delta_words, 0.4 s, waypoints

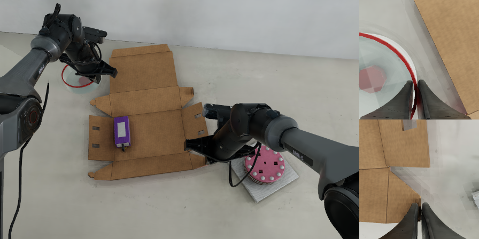R 74 668 287, -25 97 5, 97 25 0, 2. L -241 667 539, 6 99 15, 94 0 -35, 4. Camera 713, 0 86 51, 100 0 0

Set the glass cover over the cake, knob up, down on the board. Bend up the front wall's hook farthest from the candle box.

R left 2 down 1 near 1 tipaway 2 ccw 8 tipright 16 close 2 L close 4
